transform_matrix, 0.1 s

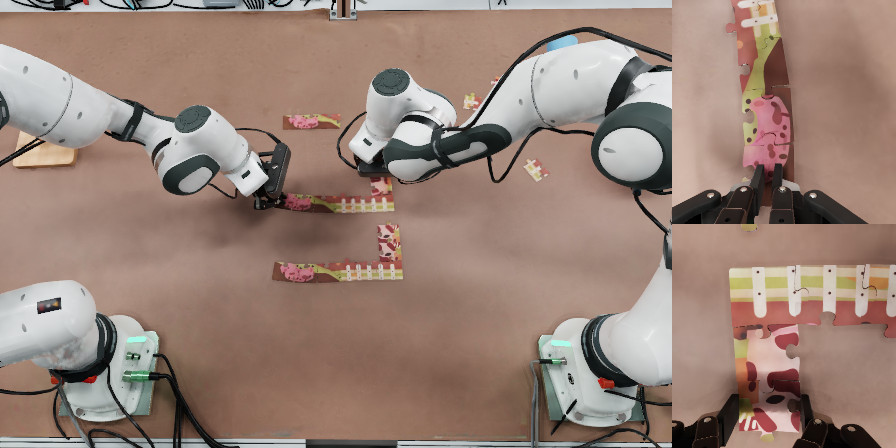R 454 -88 9, -1 -1 -100, -2 100 -1, 56. L 369 166 16, -5 -36 -93, -98 18 -1, 12. Camera -87 6 1038, 35 2 -94, 1 -100 -2
right matrix: -1.000 -0.022 -0.007 0.454 -0.022 1.000 -0.006 -0.088 0.007 -0.006 -1.000 0.009; gripper: 0.056
left matrix: -0.174 -0.983 -0.053 0.369 -0.915 0.182 -0.360 0.166 0.364 -0.014 -0.931 0.016; gripper: 0.012

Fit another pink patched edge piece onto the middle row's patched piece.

right matrix: -1.000 -0.022 -0.007 0.453 -0.022 1.000 -0.006 -0.088 0.007 -0.005 -1.000 0.014; gripper: 0.066
left matrix: -0.167 -0.984 -0.061 0.365 -0.917 0.178 -0.356 0.169 0.361 -0.004 -0.933 0.022
